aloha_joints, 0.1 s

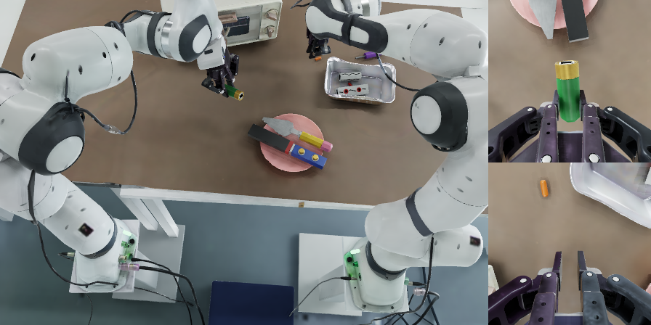R joints -11 18 32 -106 -6 123 94, 589 -178 99, 0 11 -99, -94 -34 -3, 18. L joints -38 -3 0 -125 -21 123 102, 410 70 129, -15 -25 -96, -82 57 -2, 27. Camera -223 -1 1111, 38 1 -92, 7 -100 2
[-0.666, -0.045, 0.006, -2.185, -0.358, 2.154, 1.789, 0.30, -0.184, 0.313, 0.557, -1.842, -0.104, 2.143, 1.634, 0.21]

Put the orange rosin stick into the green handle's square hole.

[-0.667, -0.054, 0.005, -2.191, -0.358, 2.154, 1.781, 0.00, -0.141, 0.432, 0.520, -1.728, -0.203, 2.115, 1.630, 0.22]
